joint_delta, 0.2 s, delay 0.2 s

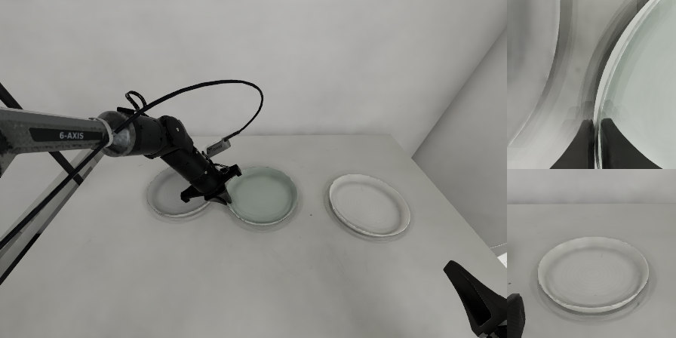R joints 5 0 2 1 16 0, 177 -282 156, 97 7 -23, 7 -100 -2, 88. L joints -19 119 -78 -32 45 -13, 390 90 29, 9 -39 -92, 23 -89 40, 3. Camera 87 21 430, 71 0 -70, 0 -100 0

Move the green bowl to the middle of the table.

L498505505488494509497
